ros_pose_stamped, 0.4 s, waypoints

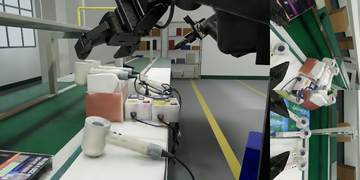R 377 -439 286, 74 33 -58, 39 -92 -2, 95. L 270 441 288, 76 -31 -58, -38 -93 -1, 95. Camera -109 919 339, 47 -86 -21, -88 -48 -1
right_pose: {position: {x: 0.3773, y: -0.4386, z: 0.2855}, orientation: {x: -0.872, y: -0.174, z: -0.446, w: 0.100}}
right_gripper: {position: 0.0946}
left_pose: {position: {x: 0.2700, y: 0.4412, z: 0.2877}, orientation: {x: 0.871, y: -0.173, z: 0.452, w: 0.085}}
left_gripper: {position: 0.0946}

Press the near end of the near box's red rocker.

left_pose: {position: {x: 0.2590, y: 0.3938, z: 0.2723}, orientation: {x: 0.860, y: -0.220, z: 0.446, w: 0.110}}
left_gripper: {position: 0.0484}
